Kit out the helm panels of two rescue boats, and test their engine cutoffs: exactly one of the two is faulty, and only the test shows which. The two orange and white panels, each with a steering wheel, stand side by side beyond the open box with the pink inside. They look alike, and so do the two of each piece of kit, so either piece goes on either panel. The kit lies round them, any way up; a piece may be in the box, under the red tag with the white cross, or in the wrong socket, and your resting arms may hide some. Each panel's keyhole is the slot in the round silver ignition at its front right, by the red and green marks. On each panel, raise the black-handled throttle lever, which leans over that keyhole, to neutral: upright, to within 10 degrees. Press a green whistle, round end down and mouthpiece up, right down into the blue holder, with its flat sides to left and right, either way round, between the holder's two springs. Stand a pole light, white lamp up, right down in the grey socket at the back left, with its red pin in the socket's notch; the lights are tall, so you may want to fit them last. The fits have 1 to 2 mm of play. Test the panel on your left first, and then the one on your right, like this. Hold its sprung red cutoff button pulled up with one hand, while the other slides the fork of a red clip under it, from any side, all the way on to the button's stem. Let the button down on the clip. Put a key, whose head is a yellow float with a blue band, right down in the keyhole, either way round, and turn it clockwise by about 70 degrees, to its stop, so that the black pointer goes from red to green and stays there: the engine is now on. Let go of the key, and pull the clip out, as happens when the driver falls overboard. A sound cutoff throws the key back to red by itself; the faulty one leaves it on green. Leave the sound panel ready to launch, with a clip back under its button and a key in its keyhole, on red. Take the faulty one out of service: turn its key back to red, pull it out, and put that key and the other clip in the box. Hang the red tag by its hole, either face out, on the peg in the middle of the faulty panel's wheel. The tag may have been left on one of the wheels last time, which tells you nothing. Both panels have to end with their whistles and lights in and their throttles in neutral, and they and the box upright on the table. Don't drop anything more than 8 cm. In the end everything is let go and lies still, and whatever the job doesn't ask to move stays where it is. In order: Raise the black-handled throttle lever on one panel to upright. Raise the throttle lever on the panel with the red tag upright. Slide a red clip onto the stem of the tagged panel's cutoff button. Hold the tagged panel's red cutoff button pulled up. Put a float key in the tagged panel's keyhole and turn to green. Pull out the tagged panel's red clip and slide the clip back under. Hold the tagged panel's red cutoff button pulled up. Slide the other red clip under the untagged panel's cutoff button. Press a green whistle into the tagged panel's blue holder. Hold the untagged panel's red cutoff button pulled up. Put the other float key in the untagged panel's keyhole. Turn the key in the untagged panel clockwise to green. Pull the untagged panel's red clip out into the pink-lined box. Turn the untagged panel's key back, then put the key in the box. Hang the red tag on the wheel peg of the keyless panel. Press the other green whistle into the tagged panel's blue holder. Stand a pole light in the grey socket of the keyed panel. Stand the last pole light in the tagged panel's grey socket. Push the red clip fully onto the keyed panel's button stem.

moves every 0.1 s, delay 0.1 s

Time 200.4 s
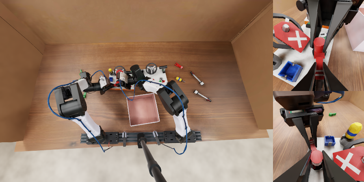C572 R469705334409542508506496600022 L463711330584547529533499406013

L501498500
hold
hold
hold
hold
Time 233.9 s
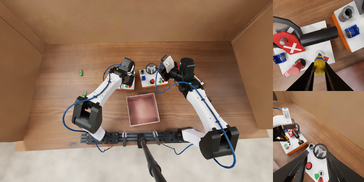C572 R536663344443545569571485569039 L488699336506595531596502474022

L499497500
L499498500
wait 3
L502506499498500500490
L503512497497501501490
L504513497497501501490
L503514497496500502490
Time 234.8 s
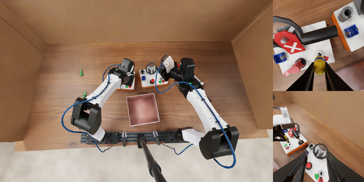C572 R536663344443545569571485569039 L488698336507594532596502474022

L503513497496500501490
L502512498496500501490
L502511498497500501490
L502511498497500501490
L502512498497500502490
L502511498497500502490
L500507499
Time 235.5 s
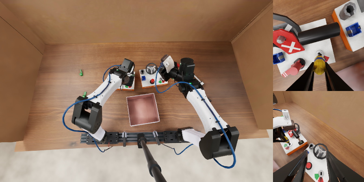C572 R536663344443545569571485569039 L488701335506595530596502474022

L500503500
L499502500
L499502500
L499503500
L499504500
L499504500
L499504500500500500490
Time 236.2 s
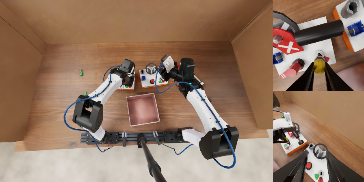C572 R536663344443545569571485569039 L488702335506595529597502474022

L499504500
L499505499501500500490
L500505499
L499504499
L499503501
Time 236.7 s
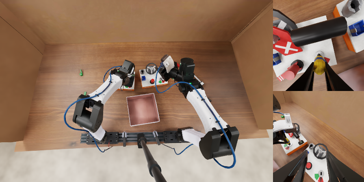C572 R536663344443545569571485569039 L488704335506595530597502474022

L499505501499500500490
L499508500
L500510499
L500510499
L499507498
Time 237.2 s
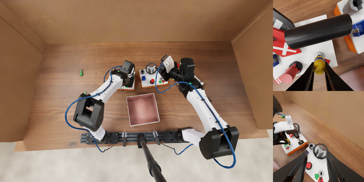C572 R536663344443545569571485569039 L489706336506595530596502474022

L499504498
L499503499
L499503499
L499503499
L499503499
L499503498
L499503498
L499503498
L499502498
L499503498
L499503498
L499502498
L500501499500506500490
L500499500500512500490
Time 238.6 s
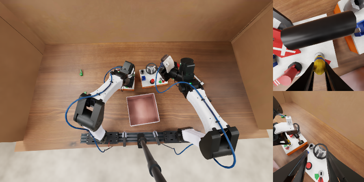C572 R536663344443545569571485569039 L489707336507595530596502473022

L500499500500519500490
L500499500500524500490
L500499500500527500490
L500499500501528500490
L501499500501529501490
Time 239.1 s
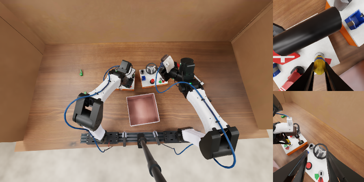C572 R536663344443545569571485569039 L488707335514595527588500453022

L501499500501529501490
L501499501500529501490
L502498502500529501490
L502498503500530501490
L502498503501530501490
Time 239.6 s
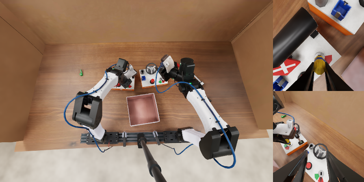C572 R536663344443545569571485569039 L488707335523595521566501425022

L502498503501530501490
L502498503501530501490
L502498503501529500490
L502498502501529500490
L502498502502529500490
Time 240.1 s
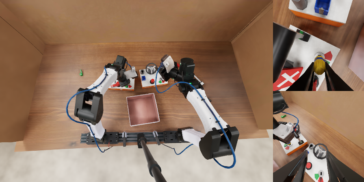C572 R536663344443545569571485569039 L488707335528595513540501408022

L502498503502530500490
L502498502501528500490
L502498503501525499490
L502498502501522499490
L502498502501519499490
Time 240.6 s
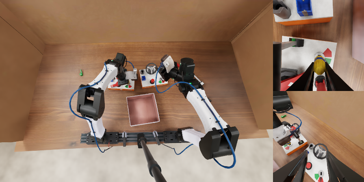C572 R536663344443545569571485569039 L488707335530595504509501400022

L502498502501516499490
L502498502500513499490
L502498502500509499490
L502498502500507499490
L501498503500505499490
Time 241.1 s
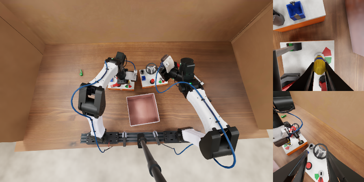C572 R536663344443545569571485569039 L488707335530595500494502400022

L501498503500504500490
L501498503500503500490
L501498503
L501498503501502499517
L501498502501502499517
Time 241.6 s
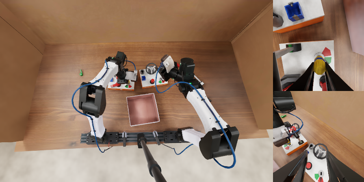C572 R536663344443545569571485569039 L488707335530595498492501400023

L501498502501501499514
L501494503
L501493503
L501494503
L499482502502498499500
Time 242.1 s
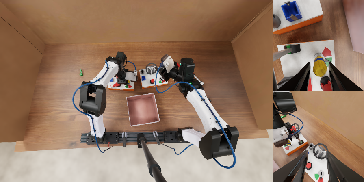C572 R536663344443545569571485569039 L488708335531595497489500401037

L497470503504498499500
L495465503503498498500
L493463503504498497500
L486467501504495492500
L480470497503493487500
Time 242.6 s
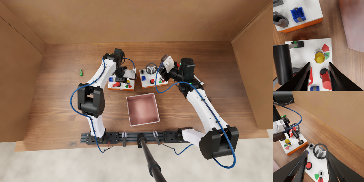C572 R536663344443545569571485569039 L486700335532595498492501400037

L474475492503492483500
L473484485501492480500
L475495482500492479500
L477501484501493478500
L479506484502493477500
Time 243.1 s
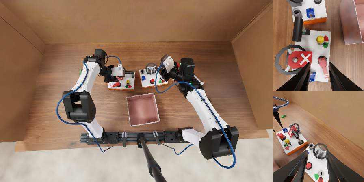C572 R536663344443545569571485569039 L473693334551586507508504400037

L480509485503493477500
L483513485503493477500
L487513486503494478500
L495509488503496482500
L499511490502497484500
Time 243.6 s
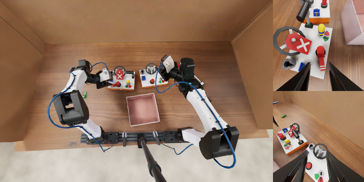C572 R536663344443545569571485569039 L461698331569569519523503403037

L501515491501498486500
L501518490499497487500
L501518490498497489500
L503513490498498491500
L503512491498499492500
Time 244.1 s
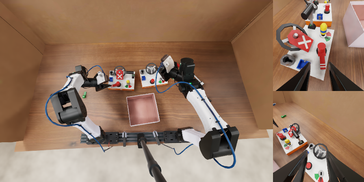C572 R536663344443545569571485569039 L459701331577558525529503404037

L504513491498499492500
L503516491498498492500
L503516490498498492500
L504514490498498492500
L505511491498499494500
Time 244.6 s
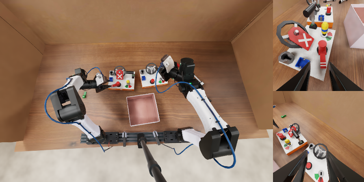C572 R536663344443545569571485569039 L458704331580552528532502405037

L505508491497500496500
L505507491497500497500
L505507491497500497500
L505508491497500497500
L503506493497500498500
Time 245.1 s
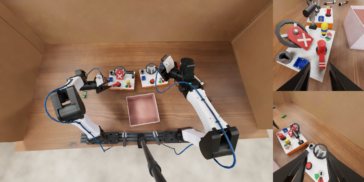C572 R536663344443545569571485569039 L459705330582550529533501405037

L502504496
L501502498
hold
hold
hold
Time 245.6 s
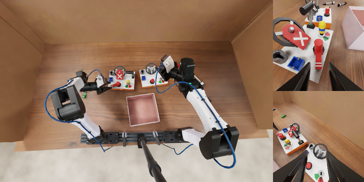C572 R536663344443545569571485569039 L459706328582549528533498406037

hold
L504504503501501499500
L508509504
L512511504
L514510502
L515506501498501498500
L513505500497500498500
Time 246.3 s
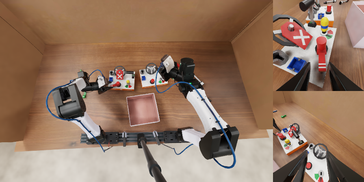C572 R536663344443545569571485569039 L461710331582548530532503405037

L510503499497500498500
L508501498496500498500
L506500499497500499500
L506499499
L506499499
